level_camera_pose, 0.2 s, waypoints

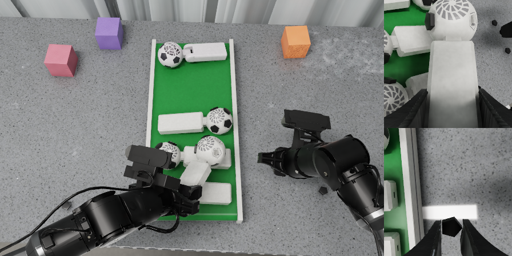R 179 736 262, -18 94 29, 98 21 -6, 18. L -17 689 194, 57 72 41, 82 -45 -35, 44. Camera 850, -1 91 42, 100 1 0
R545684315482594529598521494018 L496672298557572541582455465044

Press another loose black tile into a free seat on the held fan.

R535676316470588537595532500013 L496671298553573544585452478000
